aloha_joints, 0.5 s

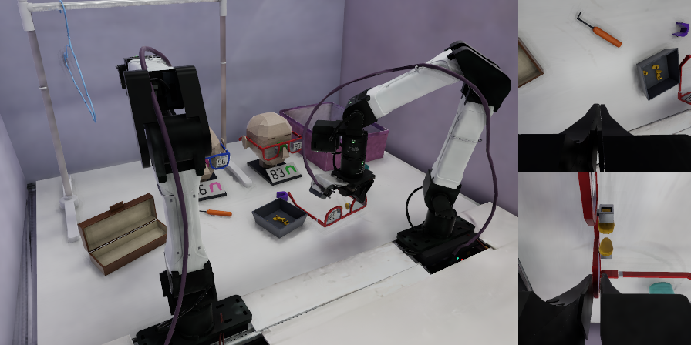R joints 46 83 49 -58 0 -53, 157 -187 69, -2 -3 -100, 99 15 -3, 4. L joints -5 86 80 -59 19 -10, 313 219 202, 36 -37 -85, -6 -93 37, 0. Camera -466 417 610, 78 -39 -49, -45 -89 1
[-0.083, 1.500, 1.390, -1.021, 0.334, -0.170, 0.00, 0.803, 1.454, 0.853, -1.007, 0.007, -0.924, 0.05]

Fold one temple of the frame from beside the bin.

[0.059, 1.564, 1.355, -0.956, 0.281, -0.123, 0.00, 0.998, 1.539, 1.100, -1.077, 0.194, -0.737, 0.00]
